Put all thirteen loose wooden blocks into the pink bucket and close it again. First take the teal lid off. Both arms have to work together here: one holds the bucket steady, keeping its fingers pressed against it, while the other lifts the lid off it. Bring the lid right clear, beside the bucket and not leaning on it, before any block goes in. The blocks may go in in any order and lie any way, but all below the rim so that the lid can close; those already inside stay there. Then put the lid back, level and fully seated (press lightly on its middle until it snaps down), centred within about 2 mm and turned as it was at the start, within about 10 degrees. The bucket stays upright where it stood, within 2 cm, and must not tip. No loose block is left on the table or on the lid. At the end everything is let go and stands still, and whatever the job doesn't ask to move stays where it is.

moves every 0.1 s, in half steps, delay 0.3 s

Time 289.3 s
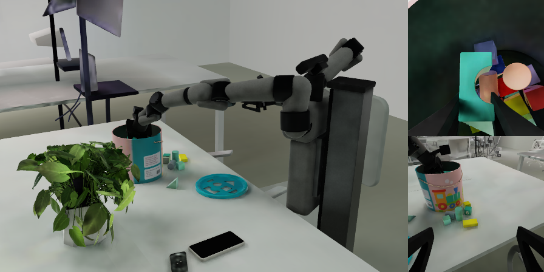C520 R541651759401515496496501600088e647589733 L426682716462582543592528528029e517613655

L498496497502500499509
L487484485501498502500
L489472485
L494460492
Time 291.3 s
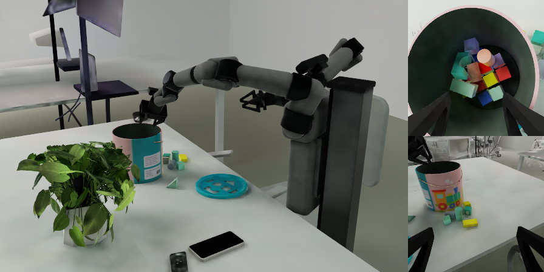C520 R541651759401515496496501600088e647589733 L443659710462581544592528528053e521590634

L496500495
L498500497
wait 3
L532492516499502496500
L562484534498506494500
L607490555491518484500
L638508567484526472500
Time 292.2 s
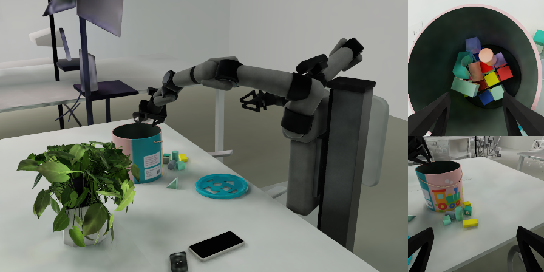C520 R541651759401515496496501600088e647589733 L442659709461582543591528529053e521590635

L641544571492526471511
L623572564500520480511
L582608552506502491506
L547630547510486500500
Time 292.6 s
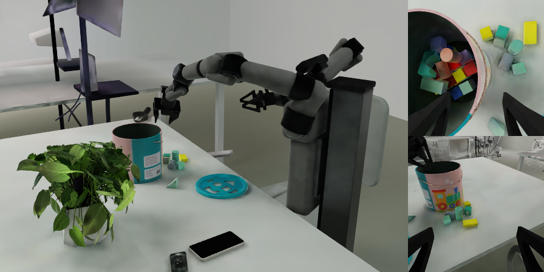C520 R541651759401515496496501600088e647589733 L461660717477589540597517519055e524587637

L529624546510482503500e459578532
L522608543504482502500e471576541
L503572542504486502500
L489548540505492504500
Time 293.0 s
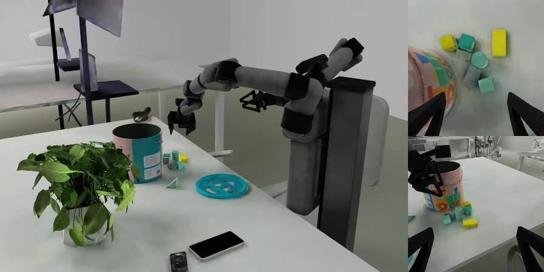C520 R541651759401515496496501600088e647589733 L474679727478587544597513522063e521594642

L492520526
L499506513
L504498509
L504498509
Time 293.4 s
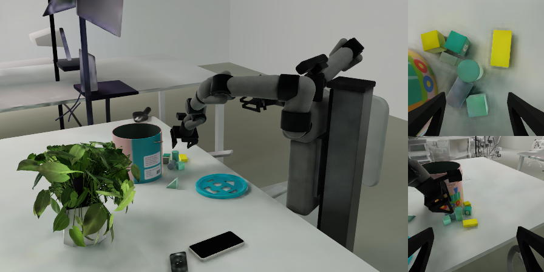C520 R541651759401515496496501600088e647589733 L474693733473586543594513531063e517605649

L504496509
L504496509
L504498509
L504500505
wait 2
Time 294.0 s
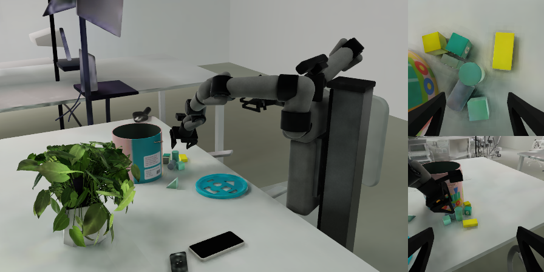C520 R541651759401515496496501600088e647589733 L474694733473586543594514532063e517606649

hold
L494522505499500498495
L487546509500500497495
L487560517
L493560525
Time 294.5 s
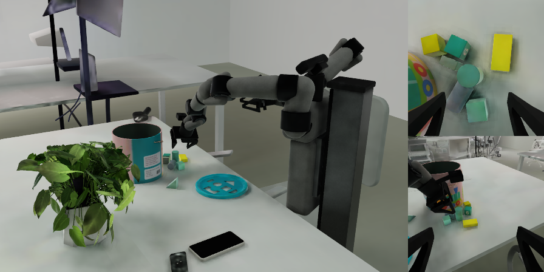C520 R541651759401515496496501600088e647589733 L474694734472586544594514531062e517607650

L490540524500500497500
L489524518500498500500
L491512509
L499508506
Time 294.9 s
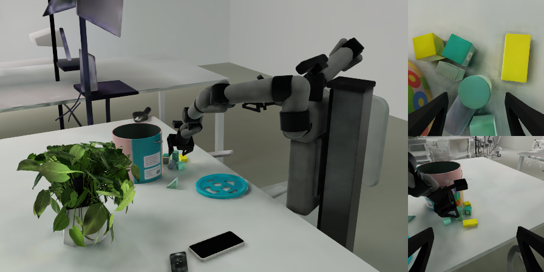C520 R541651759401515496496501600088e647589733 L469704737472586543594514532058e517615655

L505506504500502497465
L504504502500502497465
L503502500500502497479
L502502499499500498494
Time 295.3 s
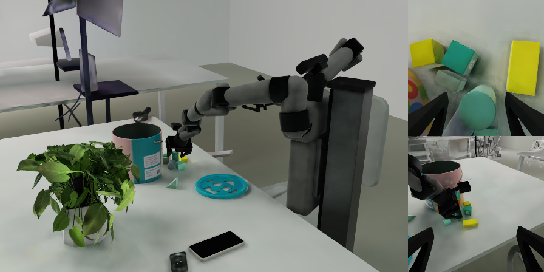C520 R541651759401515496496501600088e647589733 L468706739471585543593515533051e518618658

L502502499499500498494
L502500499500500497494
L503500500500500497504
hold
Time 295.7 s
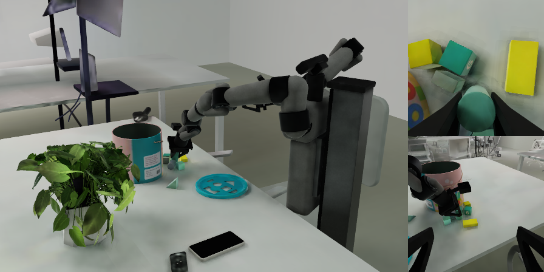C520 R541651759401515496496501600088e647589733 L468707739471585543593515533029e518618658

hold
hold
L497474492498498501490
L492448486500498503490
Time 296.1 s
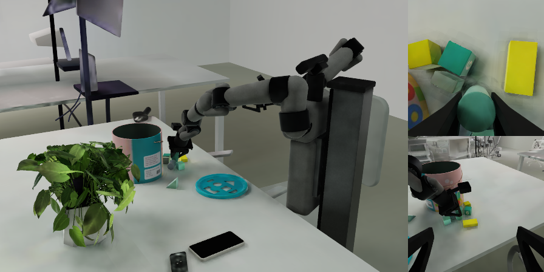C520 R541651759401515496496501600088e647589733 L468707739472585544594514532029e518618658

L493404488506496505490
L495378489509492506490
L485360493518484504490
L476352498526478506490
L458356493532472506490
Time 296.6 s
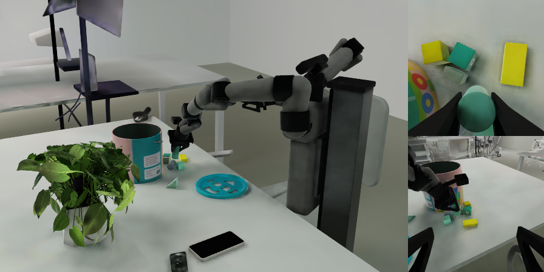C520 R541651759401515496496501600088e647589733 L469699737472585544593513533029e517612654

L448360493534470505490
L431374483531476505490e511460465
L419386477525480504490e509468471
L398442463512490503490
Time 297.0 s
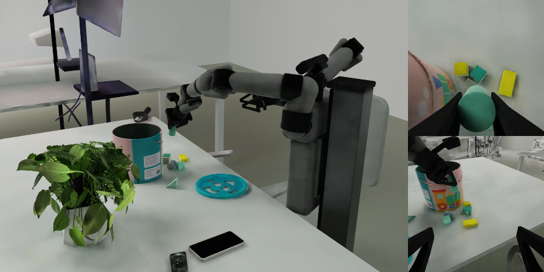C520 R541651759401515496496501600088e647589733 L465669737464576554586506550029e518599644

L382494447
L384554446
L396586459
L424604484
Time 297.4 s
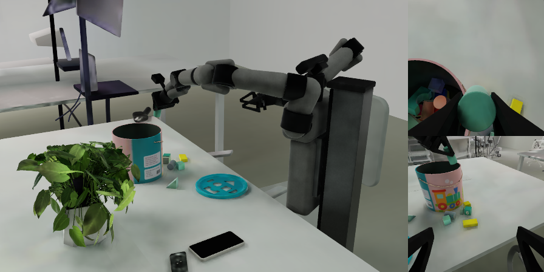C520 R541651759401515496496501600088e647589733 L448650732456566561581499559029e518595640

L442610495
L468602504
L488592507
L496564508
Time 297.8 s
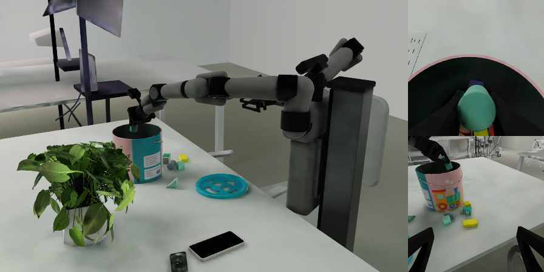C520 R541651759401515496496501600088e647589733 L426666723455567559580500560029e515607647

L499544506501500502490
L497520502501498502514
L497504502500498503512
L491494491498498504509e493496490
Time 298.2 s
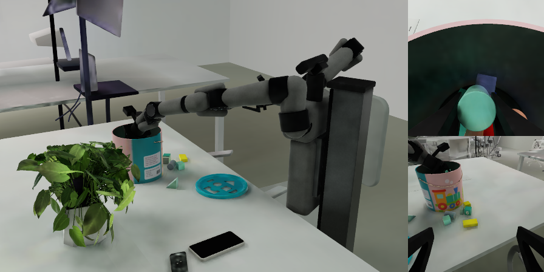C520 R541651759401515496496501600088e647589733 L422682723456568559580499560029e515618655

L484482485499498506500e490490483
L481456481499496506500
L483434483499496506500
L521414492492498499500
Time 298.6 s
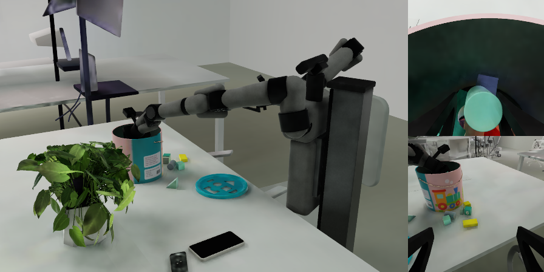C520 R541651759401515496496501600088e647589733 L422683723455567560580500560040e515618655

L556414492483498490500
L576428502477502485514
L578440512474504484514
L566462502478502486508
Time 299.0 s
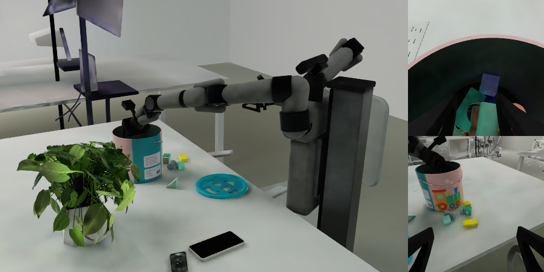C520 R541651759401515496496501600088e647589733 L424673720456571556579500562040e514612650

L555470497486502491500
L518478484490498497500
L497488485
L494496495e497498492
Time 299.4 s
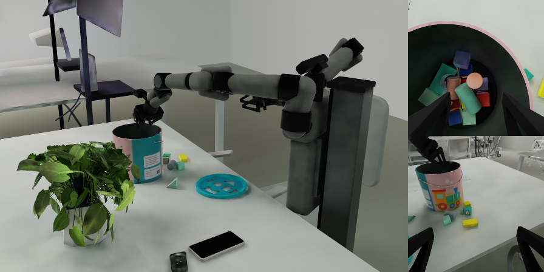C520 R541651759401515496496501600088e647589733 L439663721467583545580499560053e518602650

hold
L498500497
L497504492
hold
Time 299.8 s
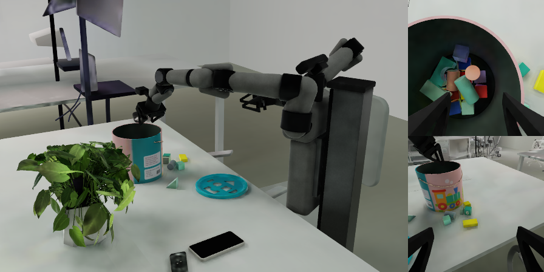C520 R541651759401515496496501600088e647589733 L441661719468585542579500561053e519600649

hold
hold
hold
L526488508501502502500
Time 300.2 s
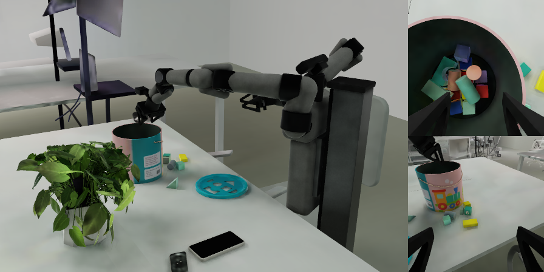C520 R541651759401515496496501600088e647589733 L440661719467585542579501561053e518600648

L552474517
L586474534501512502500
L602478545501520504500
L603522543499526498500
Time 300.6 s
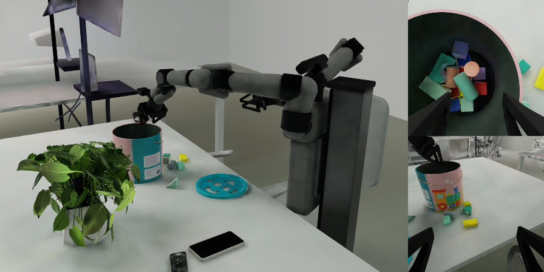C520 R541651759401515496496501600088e647589733 L444662719468585541579501561053e518599646

L592554542499530496500
L584588538498532497500
L587610541496534495500
L574616540498530494500
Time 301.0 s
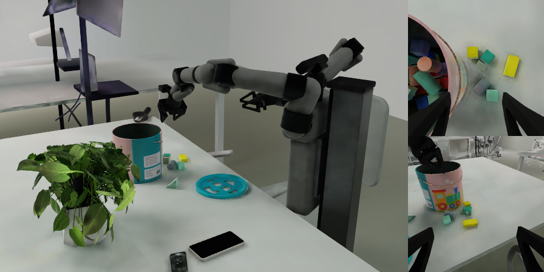C520 R541651759401515496496501600088e647589733 L464662728474585545588502548053e519595642

L561612542501528494500
L537596540502520496500
L525584541502514496500
L503558538502506499500
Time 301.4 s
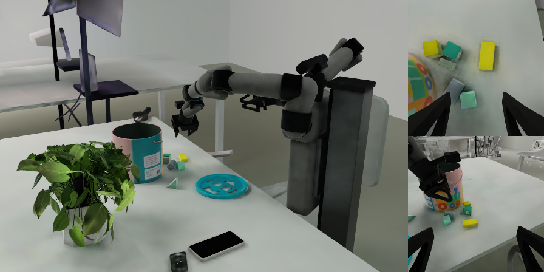C520 R541651759401515496496501600088e647589733 L478683735485587547596501529053e517601645

L492544530
L494522519
L501506512
L503496510
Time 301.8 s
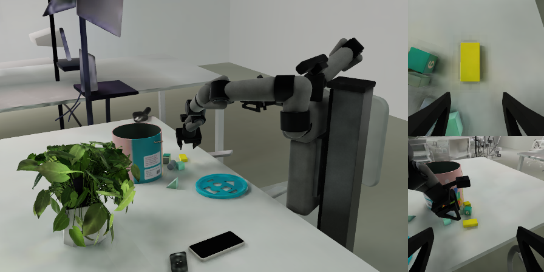C520 R541651759401515496496501600088e647589733 L481698741489587548598500521053e516611652

L501494509
L500496507
L502496506
L502496506
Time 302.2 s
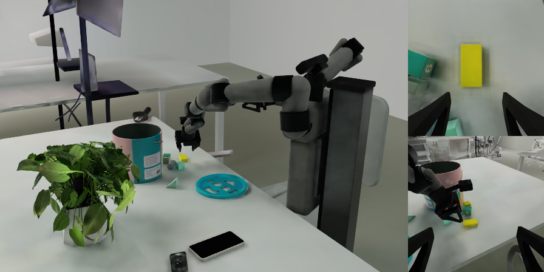C520 R541651759401515496496501600088e647589733 L481700742490587548598500521053e517613654

L501496504
L501498504
hold
hold
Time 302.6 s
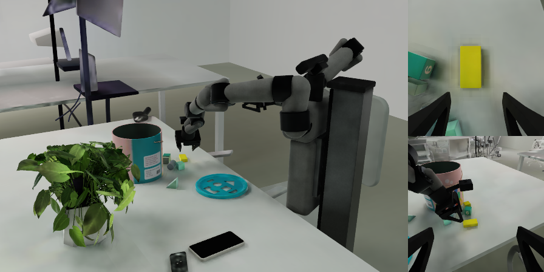C520 R541651759401515496496501600088e647589733 L481700743490587548598499521053e517613655

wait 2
L501514504500500500506
L500528510502500499506
L500538510
L495538506
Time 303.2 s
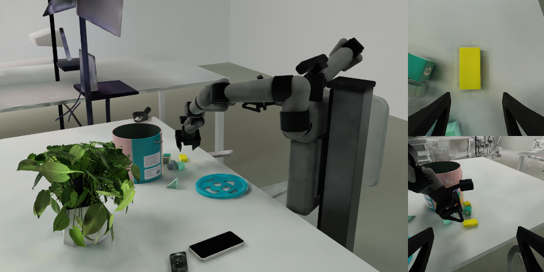C520 R541651759401515496496501600088e647589733 L481700743490587549598500521054e517614655

L494532509
L498530514
L502528516500500500500
L501526514
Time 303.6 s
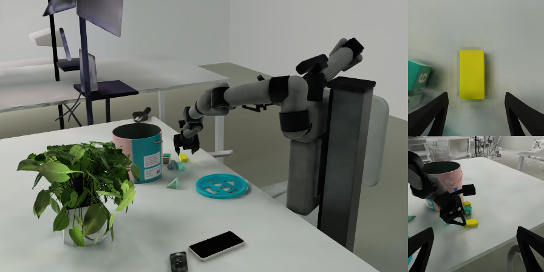C520 R541651759401515496496501600088e647589733 L479706745490586549598499521058e518618658

L497522510498498501500
L495520506
L499514506
L504510502
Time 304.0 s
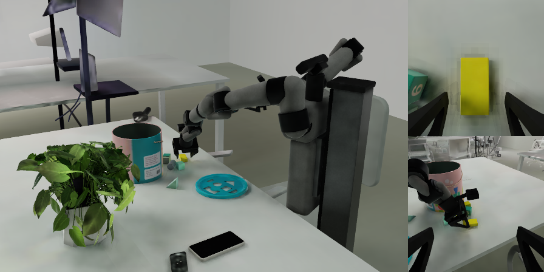C520 R541651759401515496496501600088e647589733 L478710748490586549598500521058e519622662

L503506500499500498465
L500506497500500500465
L500504497500500500479
L502504496499500498495
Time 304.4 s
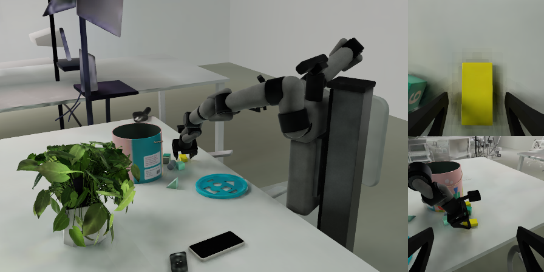C520 R541651759401515496496501600088e647589733 L477712749489586549598500522051e521625664

L501506494497500500495
L499504496498500501495
L502504496500500500505
hold
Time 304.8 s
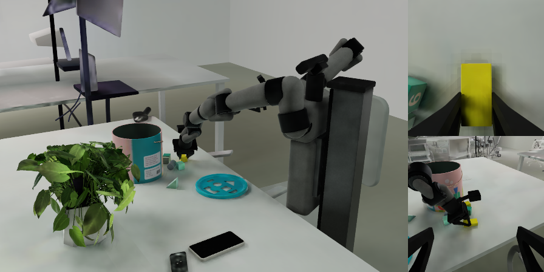C520 R541651759401515496496501600088e647589733 L477712750489586550598500522029e521625664

hold
hold
hold
L496474491498498501490
L488448484500496503490
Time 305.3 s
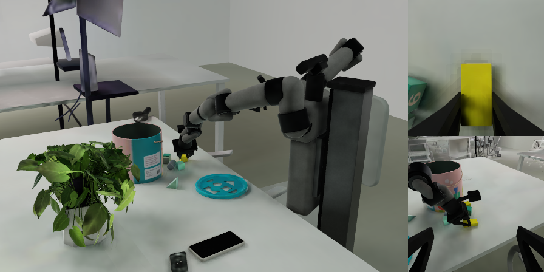C520 R541651759401515496496501600088e647589733 L477712749489586550598500521029e521624664

L475404476497502510490
L466372473497506517490
L458360473491516531490
L456366473485524541490
L456374473481530546490
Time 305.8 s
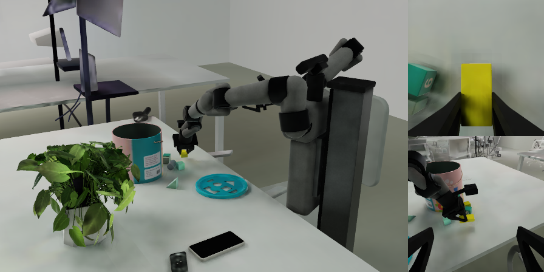C520 R541651759401515496496501600088e647589733 L477702745488587548598502520029e519617659

L454378474481532549490
L442382468481530546490
L435382466483528545490
L417404454488520528490
